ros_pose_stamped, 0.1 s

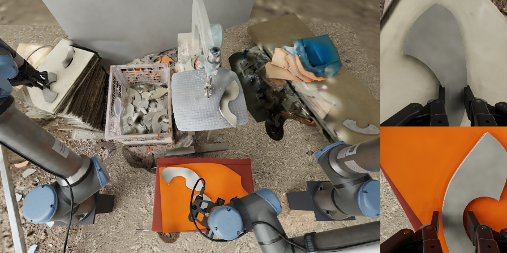R -53 -25 155, 0 0 -100, 91 -41 0, 36. L 553 802 192, 0 1 -100, -31 95 1, 24. Camera -9 68 967, 40 -1 -92, -1 -100 0
right_pose: {position: {x: -0.0532, y: -0.0248, z: 0.1548}, orientation: {x: -0.840, y: -0.543, z: 0.001, w: 0.001}}
right_gripper: {position: 0.0359}
left_pose: {position: {x: 0.5526, y: 0.8015, z: 0.1923}, orientation: {x: -0.159, y: 0.987, z: 0.003, w: 0.002}}
left_gripper: {position: 0.0236}

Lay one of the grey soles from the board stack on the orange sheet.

right_pose: {position: {x: -0.0531, y: -0.0251, z: 0.1592}, orientation: {x: -0.840, y: -0.543, z: 0.001, w: 0.001}}
right_gripper: {position: 0.0355}
left_pose: {position: {x: 0.5531, y: 0.8012, z: 0.1958}, orientation: {x: -0.159, y: 0.987, z: 0.003, w: 0.002}}
left_gripper: {position: 0.0000}
